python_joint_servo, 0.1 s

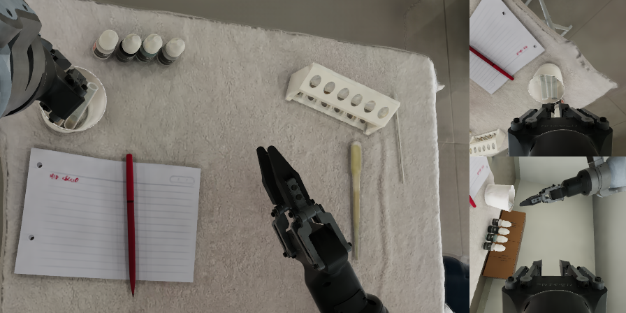R joints -108 52 43 115 -72 27 25, 390 -225 173, 80 60 6, -14 9 99, 29. L joints -35 -60 95 -109 48 -20 32, 460 -40 90, 29 -37 -88, 63 77 -11, 15. Camera 281 24 700, 18 -37 -91, 9 -92 39
right.servo_j([-1.886, 0.909, 0.742, 2.011, -1.256, 0.472, 0.437])
right.gripper.move(0.029)
left.servo_j([-0.618, -1.050, 1.655, -1.910, 0.839, -0.342, 0.552])
left.gripper.move(0.015)

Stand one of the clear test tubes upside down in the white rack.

right.servo_j([-1.886, 0.907, 0.742, 2.011, -1.255, 0.470, 0.438])
right.gripper.move(0.028)
left.servo_j([-0.606, -1.042, 1.669, -1.921, 0.872, -0.333, 0.540])
left.gripper.move(0.014)
